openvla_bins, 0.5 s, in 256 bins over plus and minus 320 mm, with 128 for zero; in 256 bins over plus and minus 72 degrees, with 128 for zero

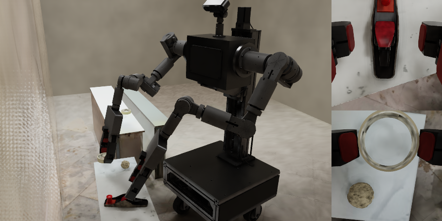R -338 266 1636, -23 94 23, -39 -31 87, 65. L -154 350 1323, -50 81 31, 6 -32 94, 106. Base. Camera 1357, 0 -94 -34

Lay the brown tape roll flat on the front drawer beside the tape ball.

131 128 123 128 123 127 128 128 128 128 128 128 128 255 128 128 128
